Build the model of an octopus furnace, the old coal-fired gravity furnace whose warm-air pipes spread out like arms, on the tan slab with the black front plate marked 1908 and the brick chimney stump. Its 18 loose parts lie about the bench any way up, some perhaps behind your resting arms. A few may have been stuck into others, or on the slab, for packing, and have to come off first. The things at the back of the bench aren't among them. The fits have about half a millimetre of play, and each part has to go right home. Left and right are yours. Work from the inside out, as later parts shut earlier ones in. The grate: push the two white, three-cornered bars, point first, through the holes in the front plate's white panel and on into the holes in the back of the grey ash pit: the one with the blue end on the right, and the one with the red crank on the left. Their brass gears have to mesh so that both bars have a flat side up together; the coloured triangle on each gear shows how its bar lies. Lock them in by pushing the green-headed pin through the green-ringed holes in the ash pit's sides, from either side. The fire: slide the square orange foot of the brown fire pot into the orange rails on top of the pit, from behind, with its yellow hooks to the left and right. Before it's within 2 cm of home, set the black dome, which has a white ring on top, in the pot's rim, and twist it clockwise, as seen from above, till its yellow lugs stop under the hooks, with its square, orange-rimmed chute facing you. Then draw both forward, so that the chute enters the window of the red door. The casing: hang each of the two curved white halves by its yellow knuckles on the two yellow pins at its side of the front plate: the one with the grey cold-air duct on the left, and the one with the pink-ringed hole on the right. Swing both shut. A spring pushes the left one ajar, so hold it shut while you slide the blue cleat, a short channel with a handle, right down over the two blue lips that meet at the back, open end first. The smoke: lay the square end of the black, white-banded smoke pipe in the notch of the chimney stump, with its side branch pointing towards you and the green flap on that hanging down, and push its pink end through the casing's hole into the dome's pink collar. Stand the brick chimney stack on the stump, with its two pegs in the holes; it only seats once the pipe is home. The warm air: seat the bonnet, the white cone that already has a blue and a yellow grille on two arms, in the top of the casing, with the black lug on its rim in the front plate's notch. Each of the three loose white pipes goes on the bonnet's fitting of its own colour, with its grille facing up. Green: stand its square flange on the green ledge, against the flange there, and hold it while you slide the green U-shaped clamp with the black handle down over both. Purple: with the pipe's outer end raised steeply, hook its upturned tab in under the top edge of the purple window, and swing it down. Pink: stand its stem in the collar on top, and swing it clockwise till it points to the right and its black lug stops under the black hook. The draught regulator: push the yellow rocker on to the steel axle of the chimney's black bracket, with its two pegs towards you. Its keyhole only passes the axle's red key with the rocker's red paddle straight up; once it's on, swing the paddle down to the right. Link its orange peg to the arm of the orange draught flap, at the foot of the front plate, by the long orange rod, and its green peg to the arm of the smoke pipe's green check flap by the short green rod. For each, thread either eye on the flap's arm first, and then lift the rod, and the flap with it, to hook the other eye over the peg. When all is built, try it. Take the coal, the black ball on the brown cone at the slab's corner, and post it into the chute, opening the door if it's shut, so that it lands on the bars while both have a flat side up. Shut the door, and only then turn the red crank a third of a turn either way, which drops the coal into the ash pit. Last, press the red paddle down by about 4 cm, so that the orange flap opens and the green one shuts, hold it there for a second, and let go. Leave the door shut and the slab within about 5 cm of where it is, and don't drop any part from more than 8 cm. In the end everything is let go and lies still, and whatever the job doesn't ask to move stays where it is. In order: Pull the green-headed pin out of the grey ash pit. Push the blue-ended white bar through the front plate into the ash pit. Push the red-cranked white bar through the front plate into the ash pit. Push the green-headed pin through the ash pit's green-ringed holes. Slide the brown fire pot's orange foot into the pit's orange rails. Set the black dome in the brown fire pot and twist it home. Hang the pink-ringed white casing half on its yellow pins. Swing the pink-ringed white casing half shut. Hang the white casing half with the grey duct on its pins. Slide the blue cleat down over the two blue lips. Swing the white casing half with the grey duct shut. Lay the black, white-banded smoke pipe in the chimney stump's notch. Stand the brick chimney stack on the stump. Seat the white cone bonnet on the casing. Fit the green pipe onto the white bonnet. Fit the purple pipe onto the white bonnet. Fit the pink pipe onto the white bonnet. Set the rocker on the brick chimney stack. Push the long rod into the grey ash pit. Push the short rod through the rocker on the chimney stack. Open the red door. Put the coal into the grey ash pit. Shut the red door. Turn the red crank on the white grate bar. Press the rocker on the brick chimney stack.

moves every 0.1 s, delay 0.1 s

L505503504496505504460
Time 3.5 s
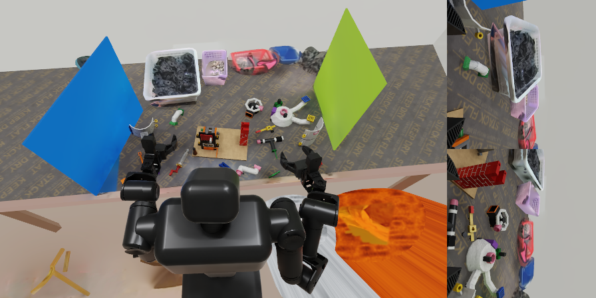C560 R572739390473526593596499529094e568762266 L431743413510528595599499489095e423771293

L511506508493511509460
L512504511492513511460
L512506511491513511460
L512504512492513511467
L512505512492513511477
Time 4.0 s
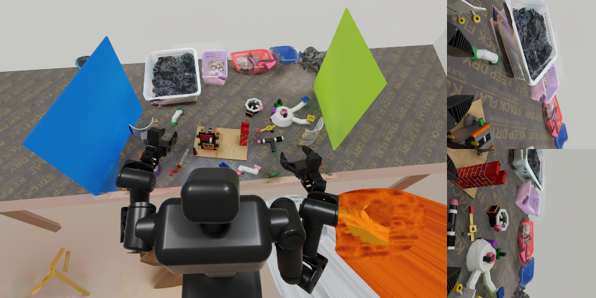C560 R572739390473526593596499529094e568762266 L436747416523543587594512469043e408765306

L512506511491513511488
L507506511491512512500
L506505513491512512500e462454534
L509506513491512512500
L510506512492512511500
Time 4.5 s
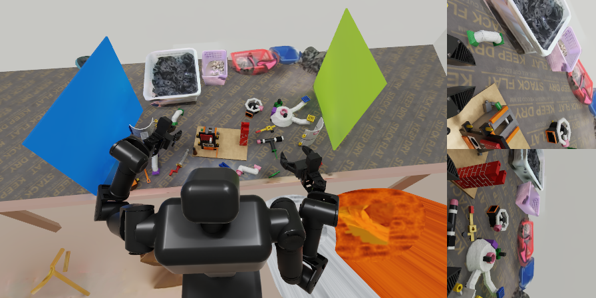C560 R572739390473526593596499529094e568762266 L444751421533561572581522445026e388746323

L510506511492513511500
L509506511491513511500e484448529
L509506512491512512500e490447529
L508505512492512512500
L509505512492513512500
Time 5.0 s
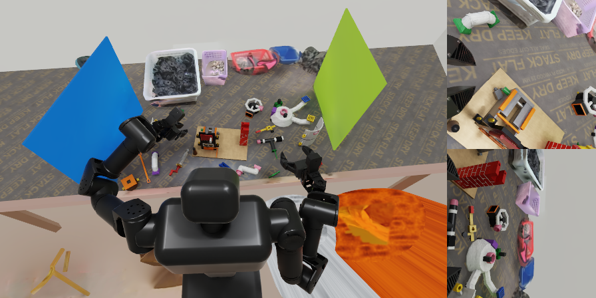C560 R572739390473526593596499529094e568762266 L451755426534579551558525422026e383721339

L508506511492512512500
L510506511492512512500
L511506511492513511500
L509506512492513511500
L508506512492512512500
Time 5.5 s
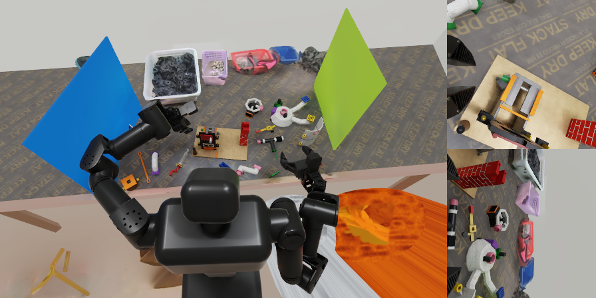C560 R572739390473526593596499529094e568762266 L457759430528590533535522409026e389705351

L509506512492512512500
L509506512492512511500
L508506512492512511500
L503503508495507507500
L503503507496506506500
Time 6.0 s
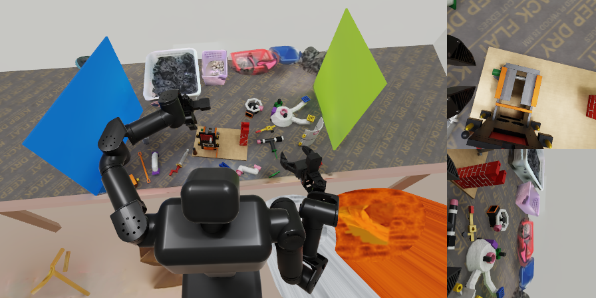C560 R572739390473526593596499529094e568762266 L463762434516598514510513401026e404694360

L504504507495507507500
L507504507495507507500
L501502505497504504500
L501501505498503504500
L502502505497504504500
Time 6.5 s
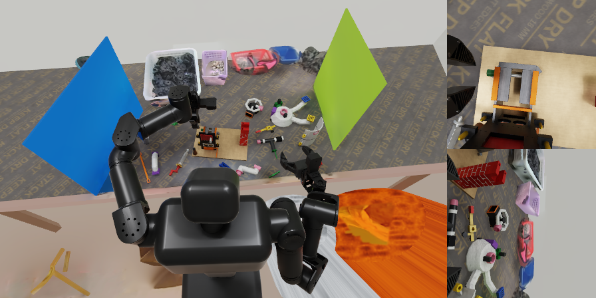C560 R572739390473526593596499529094e568762266 L465764436508600506499506400026e415692364

L505502505497505505500
L502502506497505505500
L504502505497505504500
L501501503499502502500
hold
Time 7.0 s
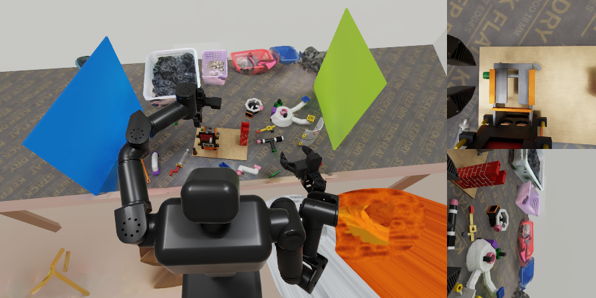C560 R572739390473526593596499529094e568762266 L467765438501600500489500401026e423692366

hold
hold
hold
L498510500499499501500
L498518500
L499521499
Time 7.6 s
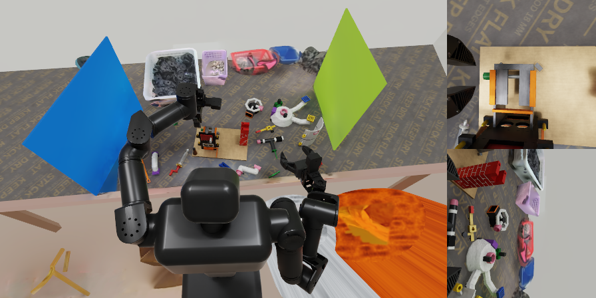C560 R572739390473526593596499529094e568762266 L466768438500600500490499400026e424693366

L500515499
L500511500
L501510500
L501509500
L501507500
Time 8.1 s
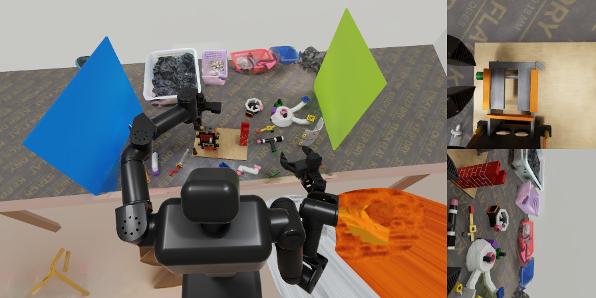C560 R572739390473526593596499529094e568762266 L466774438500600499490499400026e425696366

L501507500
L501507500
L501508500
L501505500e502508500
L502502500e501507500
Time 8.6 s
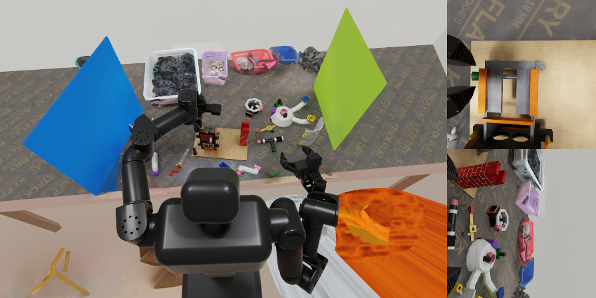C560 R572739390473526593596499529094e568762266 L466777438499600500490500400026e425698366

L503500499
hold
hold
L500500500500500501474
L500500500500500501474
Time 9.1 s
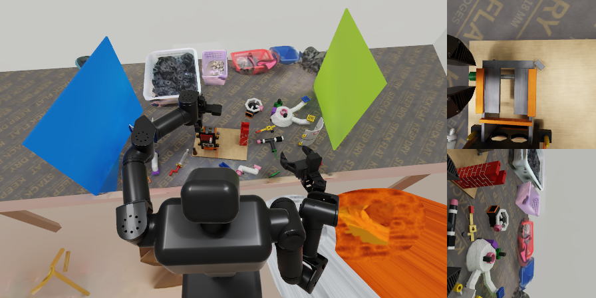C560 R572739390473526593596499529094e568762266 L466777438499600499490499400022e425700366

L501500500500500500482
L501500500500500500490
L500500500500500500490
L500500500500500500490
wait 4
L498500500
L495500500
L493500500
L492500500
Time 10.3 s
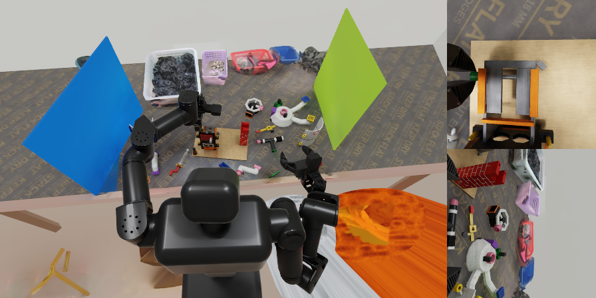C560 R572739390473526593596499529094e568762266 L465778438499600499490499400011e425700366

L492500500
L492500501
L492500500
L491500500
L491500500
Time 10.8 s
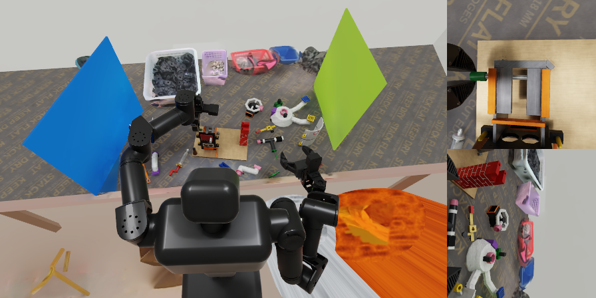C560 R572739390473526593596499529094e568762266 L462778439499600499490499400011e422700366

L492500500
L492500500
L492500500
L492500500
L491500500
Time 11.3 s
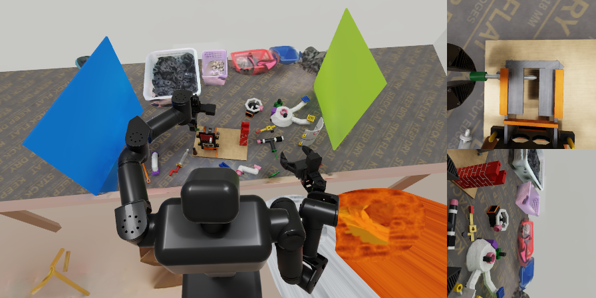C560 R572739390473526593596499529094e568762266 L459778439499600499490499400011e420699365

L492500500
L492500500
L492500500
L492500500e494505498
L492500501e494505498
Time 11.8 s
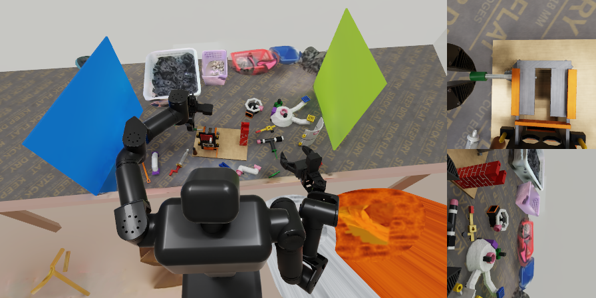C560 R572739390473526593596499529094e568762266 L455777439499600500490499400011e418699365

L493501500
L492500500
L492500500
L493500500
L493499500
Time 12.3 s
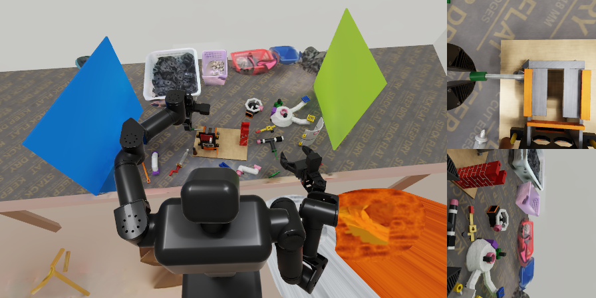C560 R572739390473526593596499529094e568762266 L452778440499600499490499400011e416701364

L492499500
L492500501
L492499501
L494499501
L496499500
